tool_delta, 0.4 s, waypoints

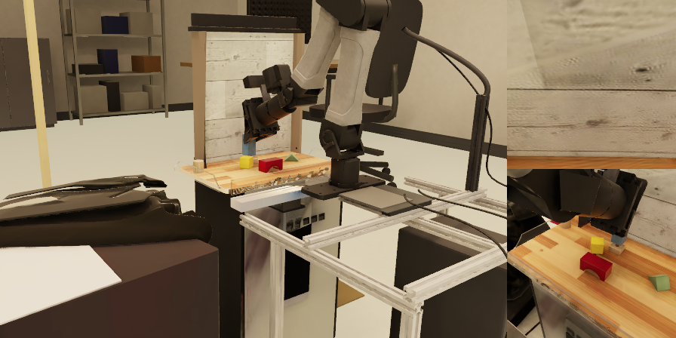R -7 258 1306, -54 42 73, 81 0 59, 24. Camera 324, 0 25 97, 100 -1 0

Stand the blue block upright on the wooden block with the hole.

R492502501500498500476
